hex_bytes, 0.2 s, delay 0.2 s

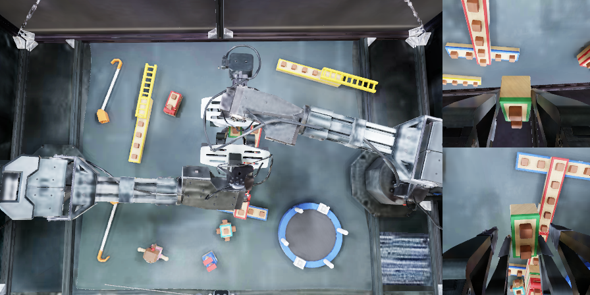R 27 678 150, 0 99 13, 100 1 -5, 55. L 27 706 118, 3 79 61, -100 -2 7, 30. Camera 853, -1 99 11, 100 1 0

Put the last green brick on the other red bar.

7FB7FF863800800800183800800800800800800FFF
